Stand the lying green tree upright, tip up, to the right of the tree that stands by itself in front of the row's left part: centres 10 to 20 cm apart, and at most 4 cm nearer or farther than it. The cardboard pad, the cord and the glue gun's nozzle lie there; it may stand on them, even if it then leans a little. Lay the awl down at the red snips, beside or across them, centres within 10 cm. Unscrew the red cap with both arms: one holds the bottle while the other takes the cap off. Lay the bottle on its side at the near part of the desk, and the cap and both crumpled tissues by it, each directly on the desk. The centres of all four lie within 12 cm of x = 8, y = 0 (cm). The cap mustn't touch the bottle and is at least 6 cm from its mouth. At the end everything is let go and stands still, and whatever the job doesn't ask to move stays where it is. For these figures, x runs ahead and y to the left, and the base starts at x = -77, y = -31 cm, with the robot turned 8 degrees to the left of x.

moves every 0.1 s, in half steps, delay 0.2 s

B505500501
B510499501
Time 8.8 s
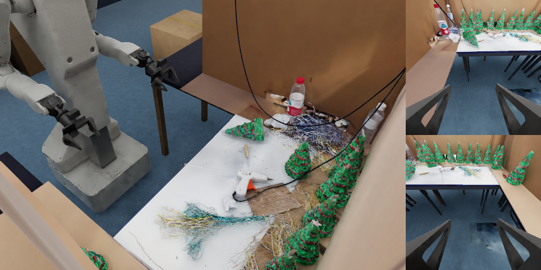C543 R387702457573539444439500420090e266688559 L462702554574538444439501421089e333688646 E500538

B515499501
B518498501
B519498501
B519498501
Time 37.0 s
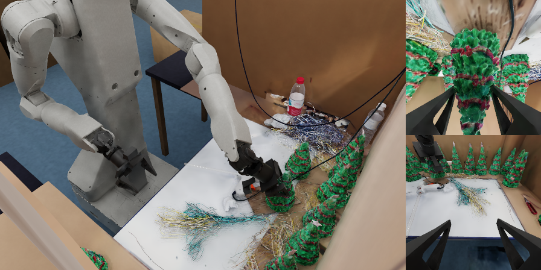C543 R450702407575539447442500418090e325688504 L569701402574567499500502600068e495641503 E500538

L503496500
hold
hold
hold
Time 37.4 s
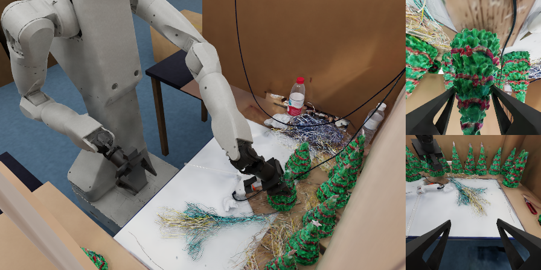C543 R450702407575539447442500418090e325688504 L570699402575566499500502600068e496641504 E500538

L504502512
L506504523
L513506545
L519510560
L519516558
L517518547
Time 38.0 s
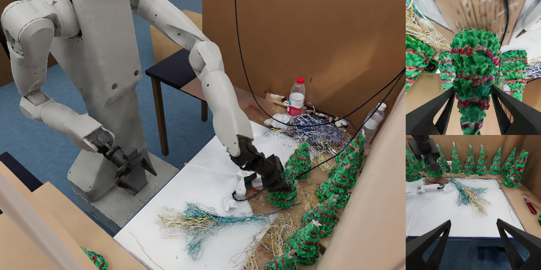C543 R450702407575539447442500418090e325688504 L571699407575566498501502600068e500642510 E500538

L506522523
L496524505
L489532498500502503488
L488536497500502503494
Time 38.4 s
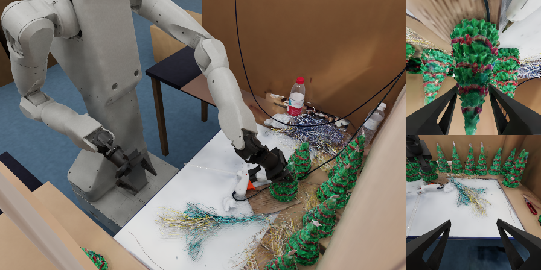C543 R450702407575539447442500418090e325688504 L576701415576565500498501600060e504643516 E500538

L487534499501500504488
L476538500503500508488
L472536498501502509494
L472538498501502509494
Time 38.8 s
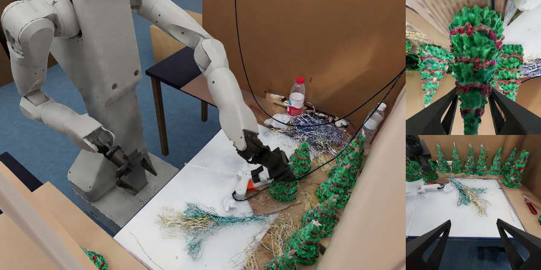C543 R450702407575539447442500418090e325688504 L578700415578563500498502600053e504643516 E500538

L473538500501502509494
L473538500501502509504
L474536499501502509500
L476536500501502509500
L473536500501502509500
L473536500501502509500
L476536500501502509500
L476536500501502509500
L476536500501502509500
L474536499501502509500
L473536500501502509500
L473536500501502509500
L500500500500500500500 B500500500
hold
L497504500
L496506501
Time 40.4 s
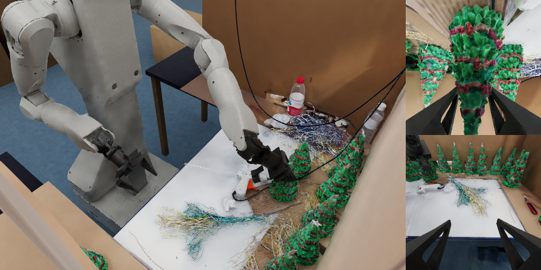C543 R450702407575539447442500418090e325688504 L578700415578563500498502600053e503643516 E500538

L496506501
R501500502494496499500 L497506500500500500538
R504500502489494498500 L497506500500500500538
R506498505472486495500 L500500500500500500527
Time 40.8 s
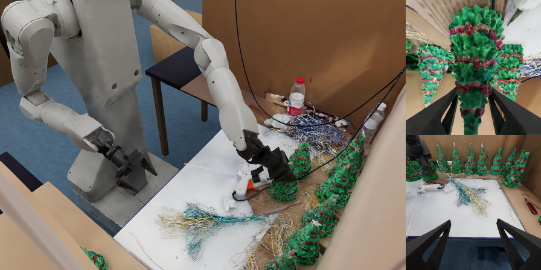C543 R450702407576538447442499418090e324688503 L578701415577564500498502600063e503643515 E500538

R508502511460480496500 L503494498500500500508
R508506514453474497493 L489480498
R508504511448474496493 L472468498
R509502513444472494493 L450454499496500501500
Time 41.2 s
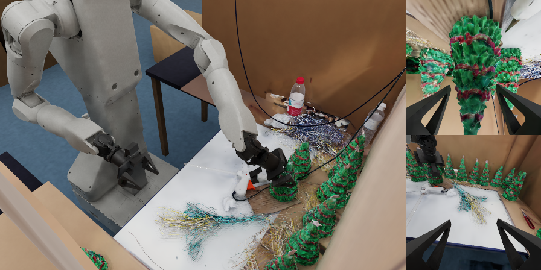C543 R453700408583521448452481415086e318687497 L576702415577564500498502600089e504643517 E500538

R510504515441470493500 L443444499491498501500
R512504513438468493494 L453464507474492509500
R514504512438470493496 L463490507459488515500
R518496512441470493493 L473518517448484520500
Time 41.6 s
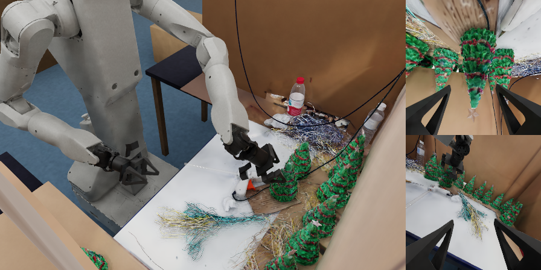C543 R455700412593497463467448421077e311685485 L564692413575566496497510599089e506645522 E500538

R522496514442470495500 L474540526446482524500
R527498517446472500493 L478548541444478525500
R530500518448474503500 L480544551443478524500
R537498525452474505494 L483540562451478521500
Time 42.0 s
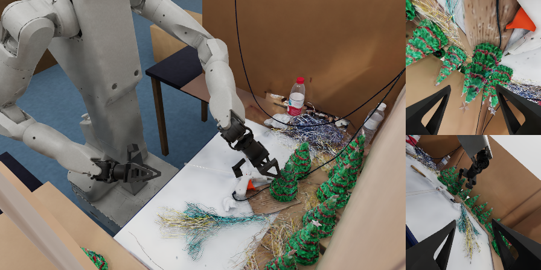C543 R459700416598484487479420443068e311685472 L559694414567571477481546587089e506653534 E500538

R524498513472486505500 L490534559469484515500
R527498513473488507500 L492534567464482516500
R538504529468486513500 L493524586453474517500
R552506539462482520500 L494526615445468520500e423586629
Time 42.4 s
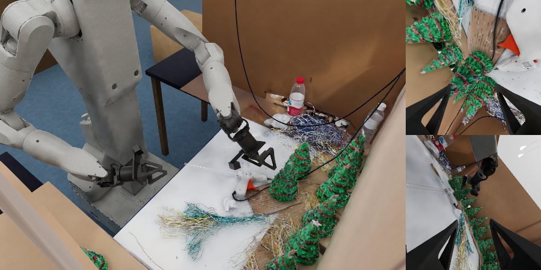C543 R464699420599486503488408463062e314685462 L557700424562569464466566567089e501665550 E500538

R562498532466488522495 L491544645446464524500e399594644
R566492534470490524495 L492548663440460526500e372600651
R570496543475494527495 L491544679433454526500e345602658
R573498546477496529500 L495542698427450528500e317604661
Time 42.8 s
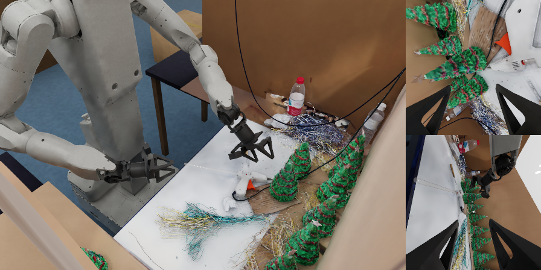C543 R475703428599506514508402484056e319687456 L556702435562565455453576545089e493674563 E500538

R576496544479500530500 L497544722419444531500e286602661
R579494544482502530500 L497548746413438533500e257600659
R580492546485504530500 L498550772404432537500e226596657
R581490545487506529500 L500550785401428537500e211586646
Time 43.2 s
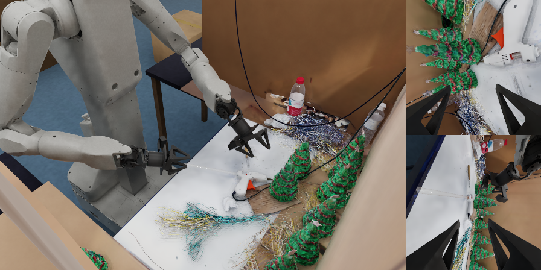C543 R488707438594533512533406499055e331690453 L555704446561560449442578523089e480682574 E500538

R555484525492504516500 L500546774407430535500e226572630
R557486528492504516495 L501550792402426536500e212564620
R530500515493502515495 L504548780413430533500e234550610
R550502528492502520500 L506552803407424535500e220540597
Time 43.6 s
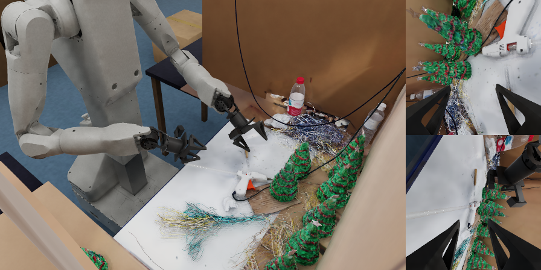C543 R499706445587549506549413505052e346694453 L554706458562554443433575499089e465689582 E500538

R538494522497502512500 L505548777419430531500e253530584
R557494531490504520500 L503552799411426534500e239520569
R570502543487504529500 L500556815404420537500e232512552
R586506551485506538500 L498558829398418539500e234504531
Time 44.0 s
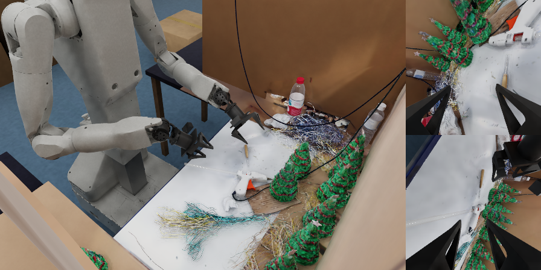C543 R506707450579561502561421508049e359695454 L554709475566547441428564471089e446694588 E500538

R571480537493504517500 L495552784416428534500e277498523
R571482533490504520500 L493554788414426535500e290492506
R566506536486506532494 L514546756421432544500e351496484
R557510531490504527494 L510538689444450535500e400496481
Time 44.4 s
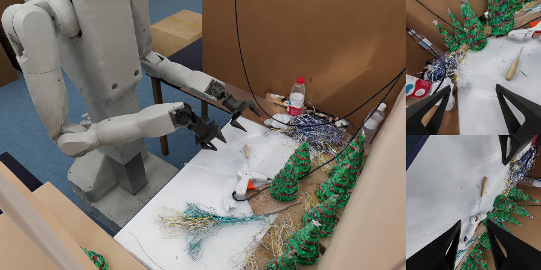C543 R518708458565576494576436512049e380695458 L556712502574536443432537436089e425695590 E500538

R578482550492502520500 L527522623457464536500e465504466
R577490548488504531500 L540502535472486533500
R581510545483506539500 L561482496481496528500
R574488548490502524500e619444511 L549474490491500511500
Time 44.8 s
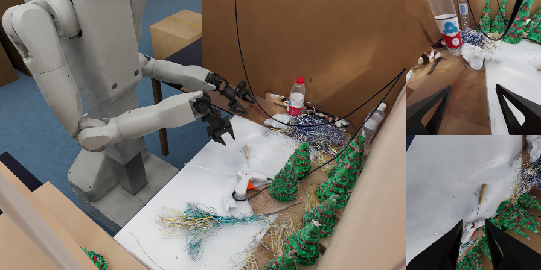C543 R529713465544589485590458514043e400690461 L560719531578541453450496414089e413696587 E500538

R556482536493502515500e585452496 L526482499
R526490506495502506500 L503502505
R508502487 L499508506
R497508495 L501504504
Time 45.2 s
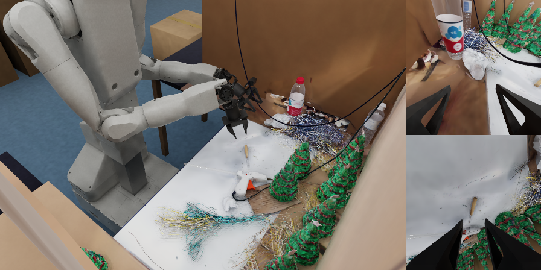C543 R541710473533592480594470516043e417682464 L566715528576542451450490414089e420697584 E500538

R495508496
R496506498
R498504497
hold
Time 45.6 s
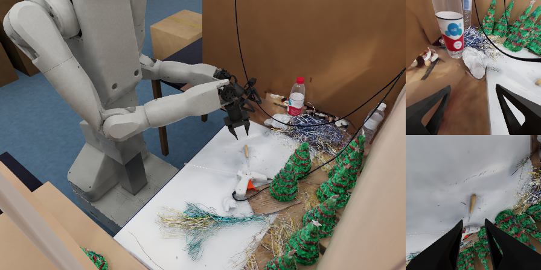C543 R540711472533592479594470515043e418681463 L566715529576542451450490414089e419697584 E500538

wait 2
R507516495500500507500
R511530492498500514500
R522552489498498521500
R534554493498498521500e564452493
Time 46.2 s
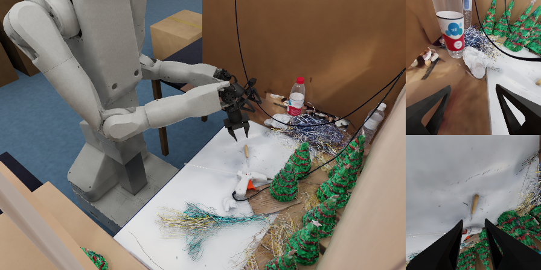C543 R539717470527594477596476514043e420680463 L566716529576543451450490414089e419697584 E500538

R532546497499498513500e553458484
R527532486
R517516486
R506514498
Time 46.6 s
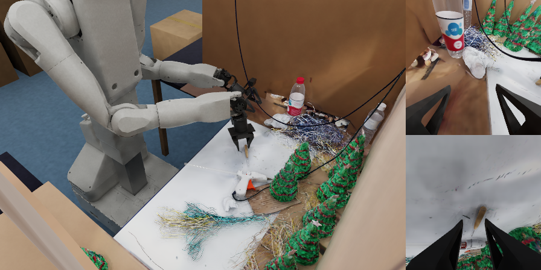C543 R544726468518596477598486516043e427675462 L566716529576543451450490414089e419697584 E500538

R505506507501500502460e509492491
R504498509500498500460e509492491
R507498507502498499472
R505498504502500499491
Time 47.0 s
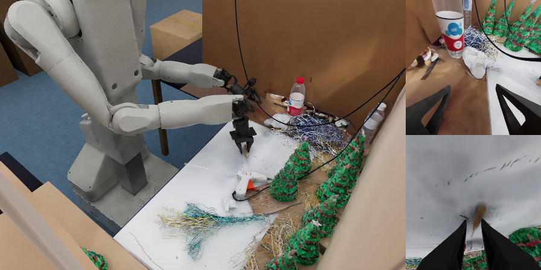C543 R545728468517596476598487516011e429673461 L566716529576543451450490414089e420697584 E500538

R502500503502500499491
R502498503502500499491
R502498503
R502500503
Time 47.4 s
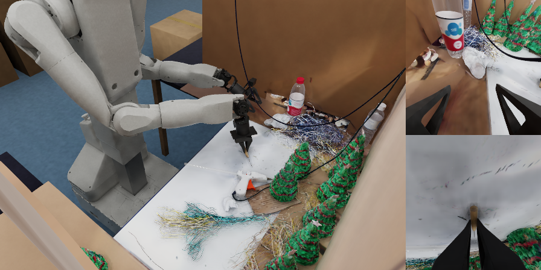C543 R545728468517596476598486516011e429673460 L566716529576543451450490414089e420697584 E500538

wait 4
R504478502500500497491
R508458501501500494491
R516424501502500489491
R522400496501500484491e506482454
R526388491502500482491e511476443
R527382483500500483491
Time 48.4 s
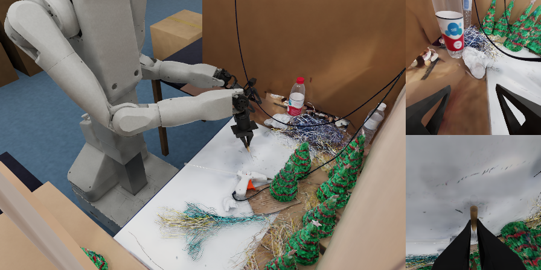C543 R547717470523595479597480515011e429672458 L566716529576543451450490414089e420697584 E500538

R524386485500502483491
R519392492501502484491
R501402484508500484491e498480445
R486414473516500484491e481488432
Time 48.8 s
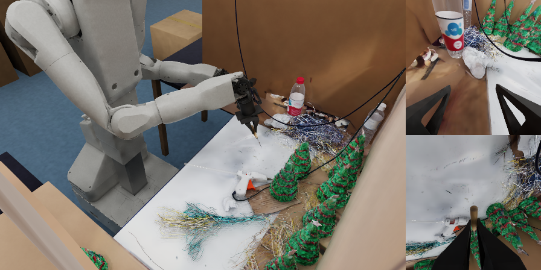C543 R552695468534592480594469515011e430668449 L566716529576543451450490414089e420697584 E500538

R458430439523502484491
R439446421529504482491
R406476417538502485491
R390492412545502487491e368550429
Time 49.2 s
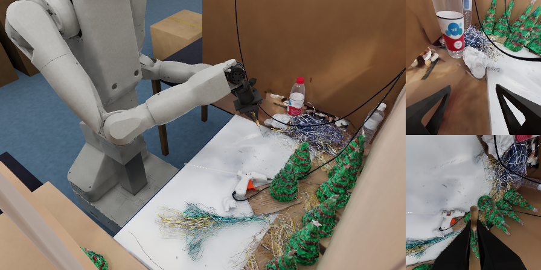C543 R547677461546589496589455508011e423669439 L566716529576543451450490414089e419697584 E500538

R382500410546500489491e359546436
R380490404548500485491e356540446
R377482396549502482491e353538463
R374490403548502485491
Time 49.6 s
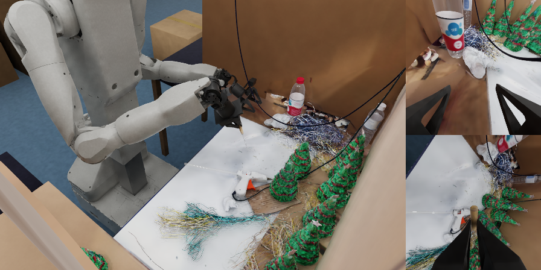C543 R528672446555580524583445491011e401677429 L566716529576543451450490414089e419697584 E500538

R376496409548500488491
R378496413548500488491e375522494
R385504412539502489491
R393510409528502495491
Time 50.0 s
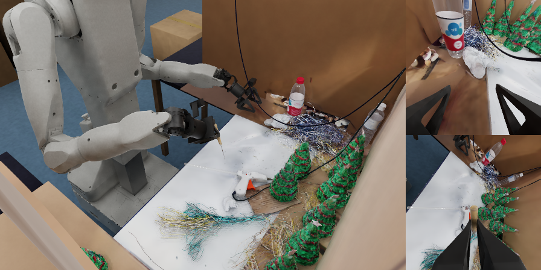C543 R506667428563560549577443472011e378682424 L566716529576543451450490414089e420697584 E500538

R405520415517502500491
R411524416511502502491
R416536410502504506491e417474466
R417544409495506511491e416466459
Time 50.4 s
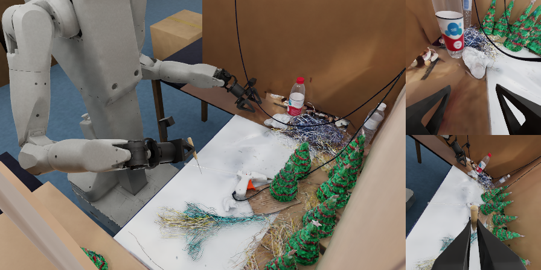C543 R487667410567549556573444462011e359682422 L566716528576543451450490414089e420697584 E500538

R422552401482506516491
R427556402474506519491
R436566403465508523491
R440572406459508525491
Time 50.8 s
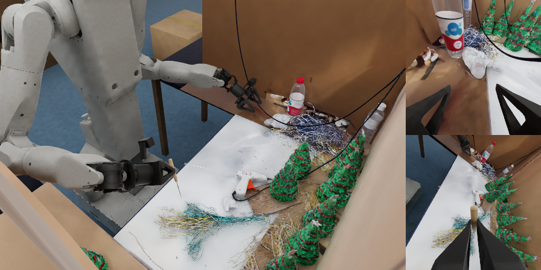C543 R472676392565559548576446463011e346676416 L566716528576543451450490414089e420697584 E500538

R445580406452508529491e450454462
R446586408447508533491e456456463
R447582405443508534491
R450578403443508531491
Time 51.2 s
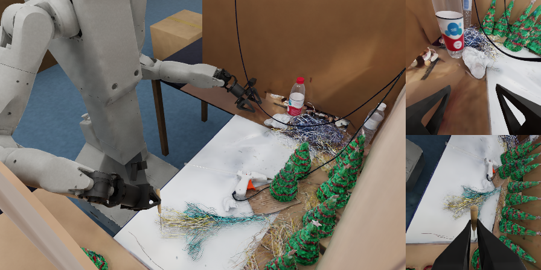C543 R462692374553582521585452476011e339670410 L566716528576543451450490414089e420697584 E500538

R454576408448508530491
R449574409449508532491
R448562404456508524491
R456548404466506517491
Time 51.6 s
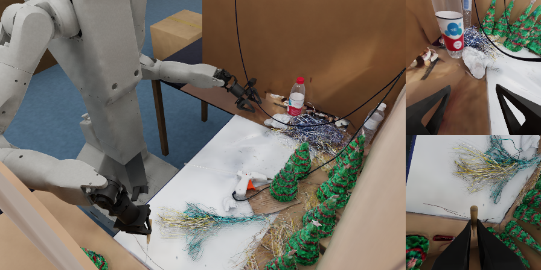C543 R454711360534593487593464487011e335667408 L566716528576543451450490414089e420697584 E500538

R500500500500500500491
R500500500500500500491
R519478516498494494491
R500496490491500501491
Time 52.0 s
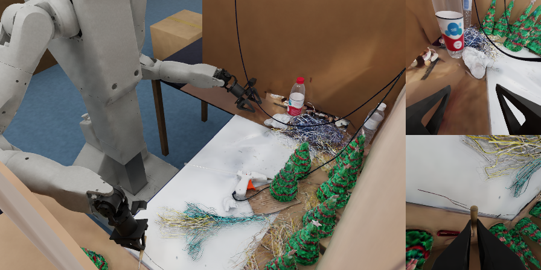C543 R454713359533593485593465488011e335667408 L566716529576543451450490414089e420697584 E500538

hold
hold
hold
hold
